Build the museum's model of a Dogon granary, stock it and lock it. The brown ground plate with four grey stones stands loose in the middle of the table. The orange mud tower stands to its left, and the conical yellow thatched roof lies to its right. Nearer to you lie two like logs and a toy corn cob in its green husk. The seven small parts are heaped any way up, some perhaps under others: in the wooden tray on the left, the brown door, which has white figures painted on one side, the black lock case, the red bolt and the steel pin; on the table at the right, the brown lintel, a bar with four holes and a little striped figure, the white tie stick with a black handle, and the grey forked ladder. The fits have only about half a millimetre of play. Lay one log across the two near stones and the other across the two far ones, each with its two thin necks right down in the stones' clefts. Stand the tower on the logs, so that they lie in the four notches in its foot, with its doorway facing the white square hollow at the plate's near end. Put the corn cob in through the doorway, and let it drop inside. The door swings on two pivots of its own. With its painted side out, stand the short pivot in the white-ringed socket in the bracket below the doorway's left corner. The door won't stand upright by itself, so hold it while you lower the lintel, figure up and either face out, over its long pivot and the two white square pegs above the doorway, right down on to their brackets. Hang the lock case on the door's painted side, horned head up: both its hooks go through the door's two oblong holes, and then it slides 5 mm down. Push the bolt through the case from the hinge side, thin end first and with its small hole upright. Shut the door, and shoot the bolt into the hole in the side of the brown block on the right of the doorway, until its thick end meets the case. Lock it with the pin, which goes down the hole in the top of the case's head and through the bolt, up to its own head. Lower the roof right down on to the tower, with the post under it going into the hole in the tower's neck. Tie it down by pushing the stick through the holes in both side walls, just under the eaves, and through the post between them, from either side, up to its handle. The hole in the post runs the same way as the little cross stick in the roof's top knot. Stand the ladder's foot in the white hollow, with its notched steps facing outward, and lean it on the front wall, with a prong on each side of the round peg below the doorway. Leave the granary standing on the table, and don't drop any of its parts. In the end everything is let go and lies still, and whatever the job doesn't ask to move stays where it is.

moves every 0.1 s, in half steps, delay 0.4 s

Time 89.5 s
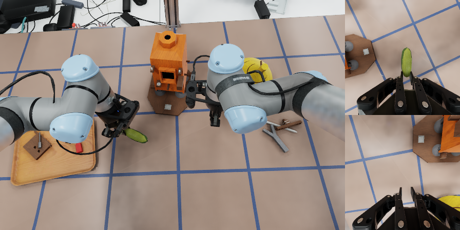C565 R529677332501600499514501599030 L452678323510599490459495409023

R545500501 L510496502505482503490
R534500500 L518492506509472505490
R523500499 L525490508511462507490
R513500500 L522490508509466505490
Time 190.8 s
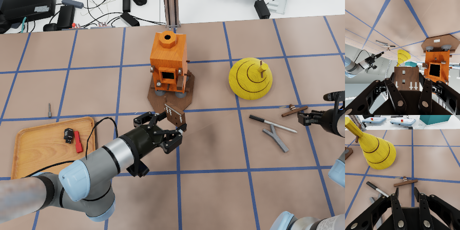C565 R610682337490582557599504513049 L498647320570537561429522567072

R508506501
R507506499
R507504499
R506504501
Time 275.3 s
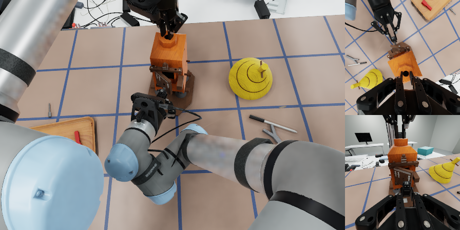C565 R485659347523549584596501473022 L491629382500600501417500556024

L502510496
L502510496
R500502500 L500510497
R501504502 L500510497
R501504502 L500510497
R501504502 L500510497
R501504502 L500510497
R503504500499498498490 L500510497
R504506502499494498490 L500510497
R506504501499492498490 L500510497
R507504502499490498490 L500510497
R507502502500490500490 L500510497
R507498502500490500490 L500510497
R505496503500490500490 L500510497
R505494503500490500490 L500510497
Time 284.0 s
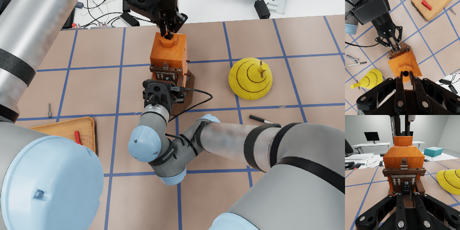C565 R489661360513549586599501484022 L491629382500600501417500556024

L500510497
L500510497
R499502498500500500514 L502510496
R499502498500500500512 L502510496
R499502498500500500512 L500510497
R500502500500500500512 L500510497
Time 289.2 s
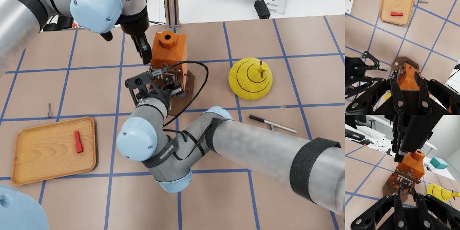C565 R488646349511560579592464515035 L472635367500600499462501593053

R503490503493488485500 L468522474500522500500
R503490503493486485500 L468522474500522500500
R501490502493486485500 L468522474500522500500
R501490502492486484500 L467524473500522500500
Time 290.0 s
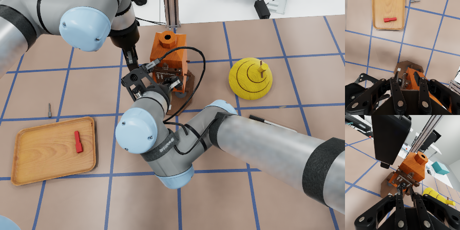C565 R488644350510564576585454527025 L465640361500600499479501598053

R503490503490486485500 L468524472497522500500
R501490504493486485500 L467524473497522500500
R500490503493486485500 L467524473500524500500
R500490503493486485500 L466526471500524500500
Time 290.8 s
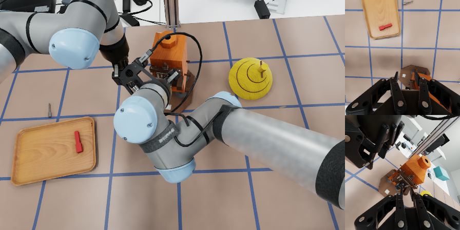C565 R489641350510568573574446540025 L457646355500600498498502600053

R501490504491484486500 L466526471500522500500
R501490504491486486500 L466526471500522500500
R501490504491486486500 L466526471500524500500
R501494502494488490500 L474520478500518500500
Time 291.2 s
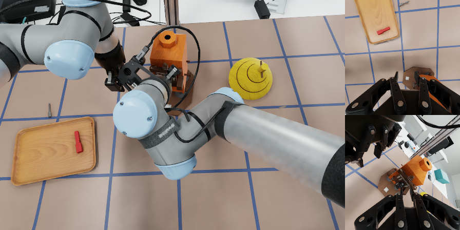C565 R489640350510570571568444546025 L453649352500600498508502600053

R501494502494488490500 L474520478499518498500
R501494502494488490500 L472520476499518498500
R501492504493486488500 L471522475499520498500
R501492504491486486500 L468524472500522500500
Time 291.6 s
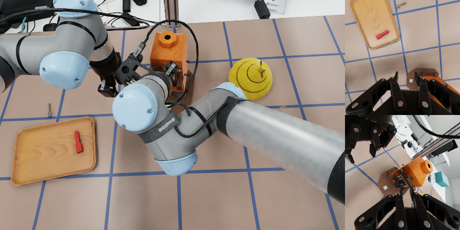C565 R489639351509572569562442553025 L449652349500600499517501599053

R501490504491486486500 L467524470500522500500
R501490504491486486500 L467526470500522500500
R501492504494488490500 L474520475500518500500
R501494504494488490500 L474522475500518500500
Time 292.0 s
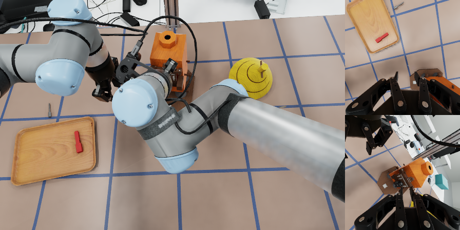C565 R489638351509573567556440557025 L446654346501600498525502597053

R501494504494486490500 L474522475500518500500
R501492504493486488500 L471524475500520500500
R501492504493484488500 L468524472498520501500
R501492504490484488500 L466524471498522501500
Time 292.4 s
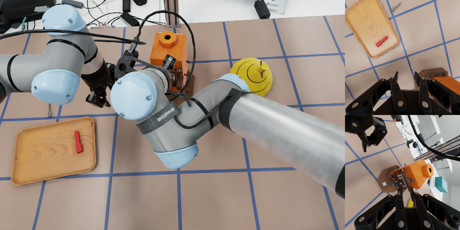C565 R489637352509575565550440562025 L442657343500600498533501594053

R501492504490484488500 L466526471498522501500
R503494503492488491500 L472520476500518500500
R503492503492488491500 L472522476499518498500
R501492504494488490500 L472522476499518498500
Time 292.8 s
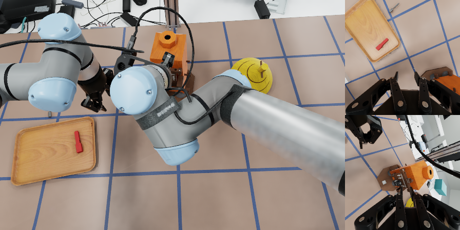C565 R489636352509576564543439567025 L439659340500600498540501592053

R501492504493486488500 L470522473499520498500
R501492504493484488500 L468524472500522500500
R501492504491484489500 L467524470500522500500
R501492504491484489500 L467526470500522500500
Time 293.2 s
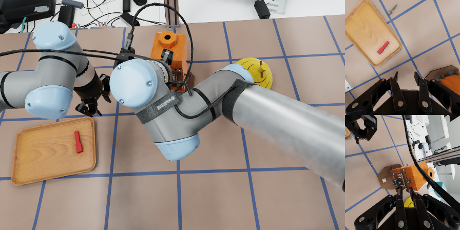C565 R489635352509578562537440571025 L435662337500600498548502588053

R501492504492488491500 L474520475500518500500
R501492504492486491500 L474520475500518500500
R501492504492486491500 L474520475500518500500
R499492506491484489500 L470522473500520500500
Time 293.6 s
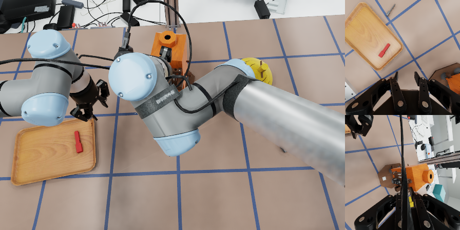C565 R489634353509580560529441575025 L432665334500600498555502584053

R499492506491484489500 L468524472500522500500
R499492506491484489500 L466526471499522498500
R501492507491484489500 L466526471499522498500
R501494504492486491500 L472520476499518498500
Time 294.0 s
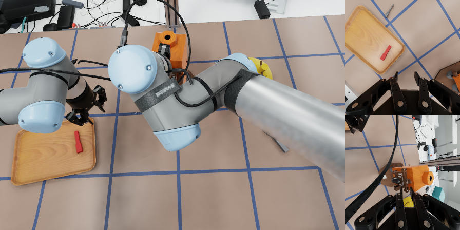C565 R489633353509581558523442578025 L428667332500600498561502579053

R501494504492486491500 L474520475500518500500
R501494504492486491500 L474520475500518500500
R502492506492484491500 L473522473500520500500
R501492507492484491500 L468524472500522500500
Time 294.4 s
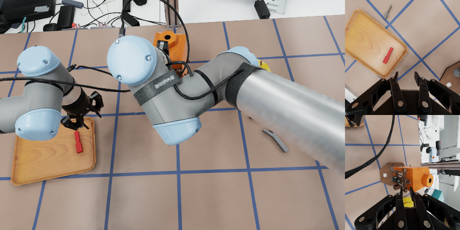C565 R489632354509583555515444582025 L424670328500600498568502573053

R501492507491484489500 L467524470500522500500
R501492507491484489500 L466524471500522500500
R499494506492486491500 L472518476500518500500
R499496506492486491500 L472518476500518500500
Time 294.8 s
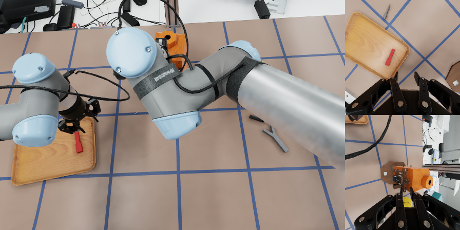C565 R489631354508584553508446584025 L421672326500600498573501568053

R501498507492486491500 L472520476500518500500
R501498507492484491500 L471522475499520498500
R501496507492484491500 L468522472499522498500
R501496507489482491500 L467524470499522498500
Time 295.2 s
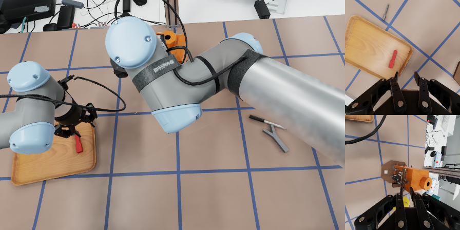C565 R489630355508586551500449586025 L417675323500600498579501561053

R501496507489482491500 L467524470500522500500
R501496510489482491500 L466524471500522500500
R501496510489482491500 L466522471500524500500
R501496510489482491500 L466522471500524500500
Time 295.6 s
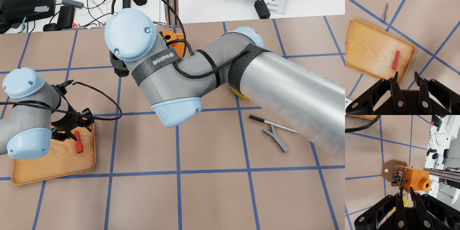C565 R489629356508587549493451587025 L414677320500600498584501555053

R501496510489480491500 L464522470500524500500
R501496510489480491500 L464522470500524500500
R499496508489480491500 L466522471500522500500
R500492513487472487500 L474518478500518500500
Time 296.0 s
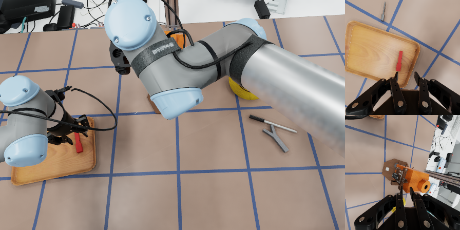C565 R490627357508588546485455588025 L410680317500600498589501547053

R500488518482464484500 L484512484500512500500
R499484524477454482500 L491508489500506500500
R500482528475448479500 L495504494
R501482533473444481500 L499502496
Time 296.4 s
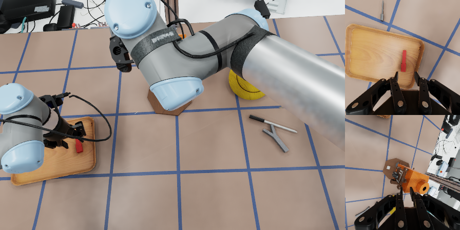C565 R490626358508590543476460588025 L405682314500600498593501538053

R500482534472442482500
R501484536472442482500
R501484538472440485500
R502486540473440486500
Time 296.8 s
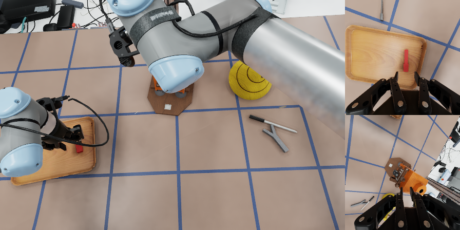C565 R489624360507593537458469585025 L404683312500600498594501534053

R502488543471440487500
R503490544473440489500
R502492546472440492500
R502496537478452495500
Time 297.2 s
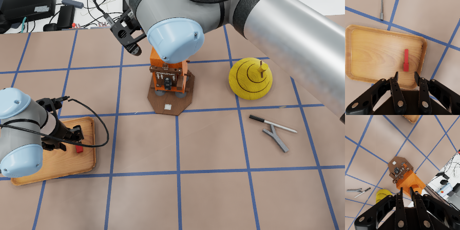C565 R489621365506596528436482575025 L404683312500600498594501534053

R503500534479456497500
R504502533482458497500
R503504531483462498500
R504506533484462500500
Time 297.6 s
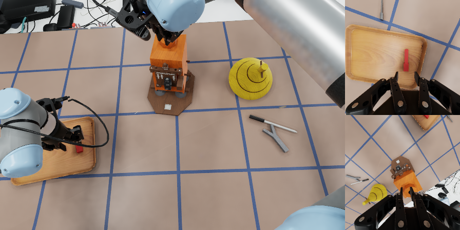C565 R490619370505598519419493558025 L404683312500600498594501534053

R504508530484464500500
R504508530486466502500
R505510527487468500500
R502508522490476501500
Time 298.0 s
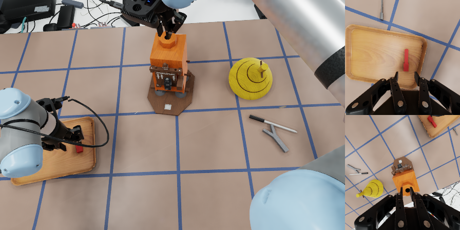C565 R490619374503599512410498543025 L404683312500600498594501534053

R503512516493482501500
R502516512493486501500
R502520509494490499500
R502522509496492501500
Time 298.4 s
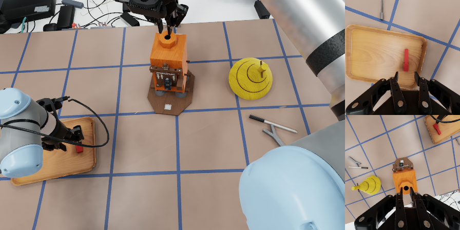C565 R490619377502600507405500530025 L404683312500600498594501534053

R502522509496492501500
R501520507496494501500
R501518507496494501500
R501516507497494500500
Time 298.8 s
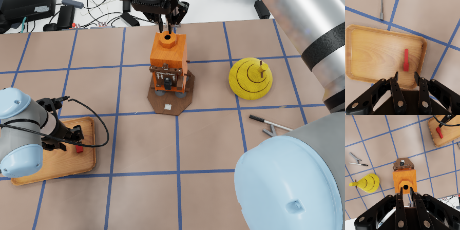C565 R491620379501600504403500524025 L404683312500600498594501534053

R502516506
R501516504
R501516504497496500500
R501516504
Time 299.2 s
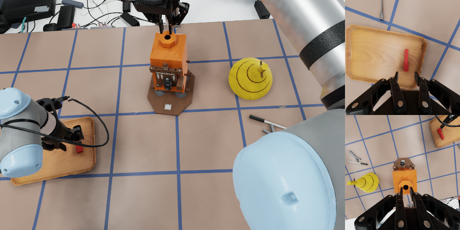C565 R491621379500600503402500521025 L404683312500600498594501534053

R501516504
R501514504497496500500
R501514504
R501514504497496500500
